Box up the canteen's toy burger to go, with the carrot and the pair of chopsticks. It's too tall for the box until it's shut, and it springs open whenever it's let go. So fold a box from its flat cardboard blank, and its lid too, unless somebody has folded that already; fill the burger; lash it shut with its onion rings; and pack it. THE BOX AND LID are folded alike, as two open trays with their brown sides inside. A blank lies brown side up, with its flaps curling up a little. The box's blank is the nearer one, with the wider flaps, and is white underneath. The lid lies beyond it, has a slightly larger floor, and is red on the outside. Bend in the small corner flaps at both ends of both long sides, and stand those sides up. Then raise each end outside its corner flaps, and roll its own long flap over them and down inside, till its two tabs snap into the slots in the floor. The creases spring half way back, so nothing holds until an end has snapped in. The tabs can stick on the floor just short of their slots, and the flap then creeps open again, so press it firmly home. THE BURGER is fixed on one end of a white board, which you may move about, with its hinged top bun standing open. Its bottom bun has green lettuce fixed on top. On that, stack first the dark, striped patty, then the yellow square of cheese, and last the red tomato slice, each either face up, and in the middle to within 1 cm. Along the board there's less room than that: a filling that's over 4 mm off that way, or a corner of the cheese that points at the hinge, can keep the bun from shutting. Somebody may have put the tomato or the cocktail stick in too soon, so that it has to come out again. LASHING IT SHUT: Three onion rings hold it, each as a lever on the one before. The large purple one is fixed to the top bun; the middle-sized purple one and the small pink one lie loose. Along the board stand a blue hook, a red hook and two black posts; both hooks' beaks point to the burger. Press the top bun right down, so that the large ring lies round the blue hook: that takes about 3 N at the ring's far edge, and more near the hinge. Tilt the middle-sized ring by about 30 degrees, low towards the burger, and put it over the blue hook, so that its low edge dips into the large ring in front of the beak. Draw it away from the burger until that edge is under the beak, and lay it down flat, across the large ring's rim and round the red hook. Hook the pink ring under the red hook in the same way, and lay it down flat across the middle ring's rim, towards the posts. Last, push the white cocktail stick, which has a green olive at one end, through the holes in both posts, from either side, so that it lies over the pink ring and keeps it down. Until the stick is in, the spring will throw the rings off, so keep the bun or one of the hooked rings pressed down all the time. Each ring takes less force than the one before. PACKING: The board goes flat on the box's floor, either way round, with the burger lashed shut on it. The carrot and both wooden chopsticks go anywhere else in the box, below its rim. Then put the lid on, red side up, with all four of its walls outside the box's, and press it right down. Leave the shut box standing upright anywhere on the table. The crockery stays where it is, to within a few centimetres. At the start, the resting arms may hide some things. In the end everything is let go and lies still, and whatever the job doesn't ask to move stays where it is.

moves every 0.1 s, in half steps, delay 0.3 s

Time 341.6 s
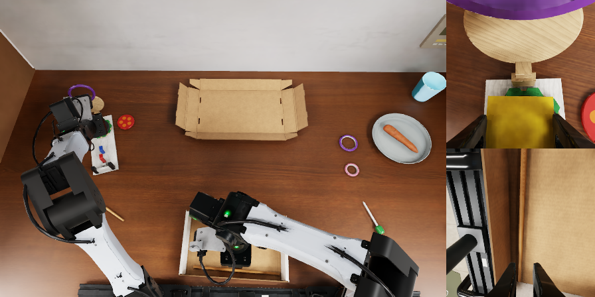C564 R509691265500597474506525596014 L393706376480574565596501528048

L506508496
L506510496
L506510496
L506508498
L506506498
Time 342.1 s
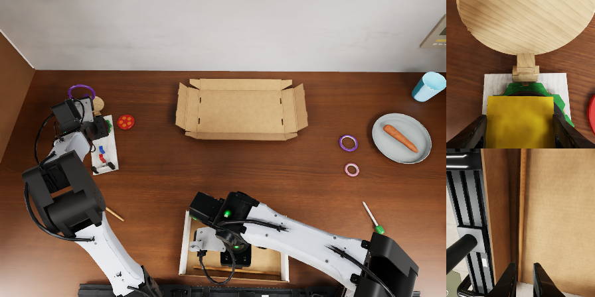C564 R509691265500597474506525596014 L393708375480574564596501529048

L504504500
hold
hold
hold
hold
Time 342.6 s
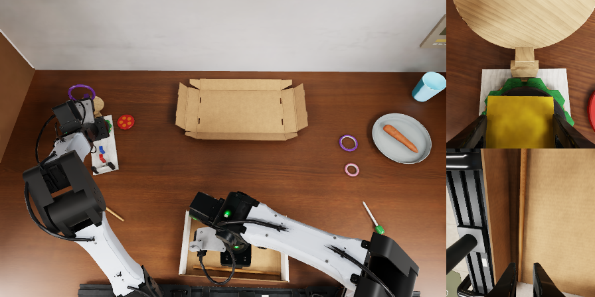C564 R509691265500597474506525596014 L394709375480575563596501529048

L500500500500500500517
L500498500500500500517
L500498500500500500510
hold
hold
hold
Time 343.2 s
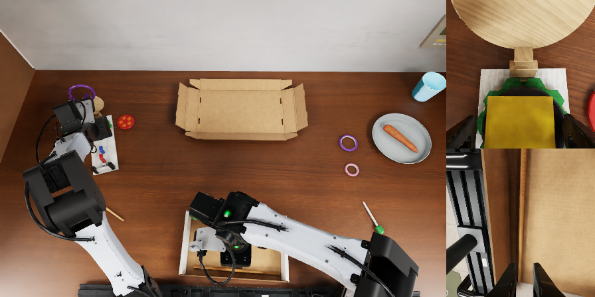C564 R509691265500597474506525596014 L394709375480575563596501529063

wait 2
L502478496
L503458488
L521442483
L537424478
L547426489506482504500
L548434501508464506500
L550456507508450504500
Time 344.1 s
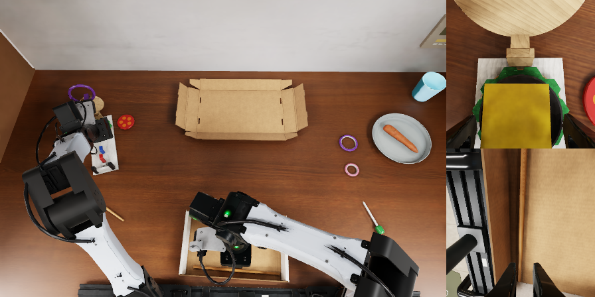C564 R509691265500597474506525596014 L396709372482578560596500529063

L544470507508442504500
L538472504508436504506
L532470504508434506506
L510470499508448506500
L505466510512452505500
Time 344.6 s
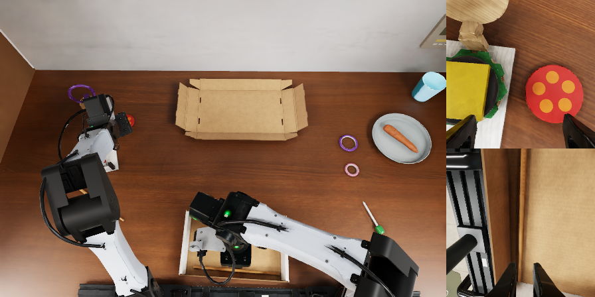C564 R509691265500597474506525596014 L411706373470578555589502546065

L505472512510454505500
L509478514508456506500
L507484514508468506500
L501482512508472506505
L496482508506472504505
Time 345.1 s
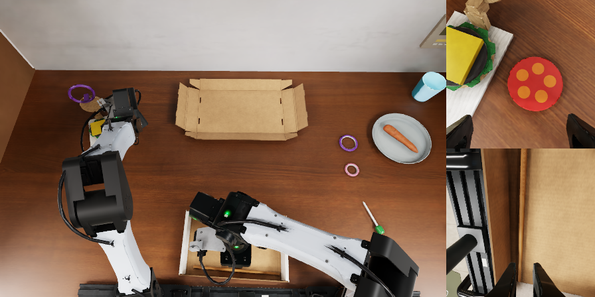C564 R509691265500597474506525596014 L419705372454577543571504570069

L501482510506474504500
L507482514508478504500
L505484514508478506500
L505484512506480506500
L503484512506480504500
